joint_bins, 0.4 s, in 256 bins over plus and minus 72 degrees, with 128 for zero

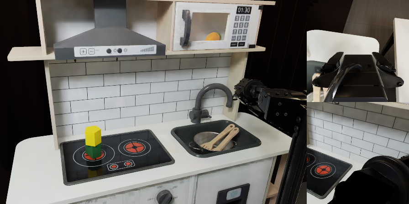R joints -27 0 13 -51 56 78, 277 -253 94, 9 -77 -63, -99 -12 1, 49. Camera -199 332 394, 84 -39 -37, -41 -91 4

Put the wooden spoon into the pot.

done
